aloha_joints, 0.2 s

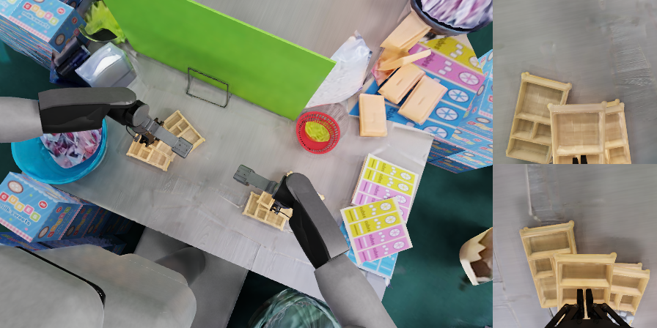R joints 40 52 -72 -101 -8 54 60, 329 -216 67, 0 0 -100, 99 -16 0, 2. L joints -65 47 101 -94 -3 38 -54, 367 202 67, 0 0 -100, -99 16 0, 2. Camera 232 -151 1071, 16 7 -99, 38 -92 0
[-1.128, 0.823, 1.761, -1.647, -0.058, 0.671, -0.948, 0.03, 0.694, 0.915, -1.261, -1.770, -0.141, 0.942, 1.043, 0.03]

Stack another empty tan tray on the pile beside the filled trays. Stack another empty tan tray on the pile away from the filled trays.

[-1.058, 0.927, 1.734, -1.752, -0.109, 0.767, -0.864, 0.00, 0.679, 0.902, -1.326, -1.856, -0.196, 0.949, 1.035, 0.00]
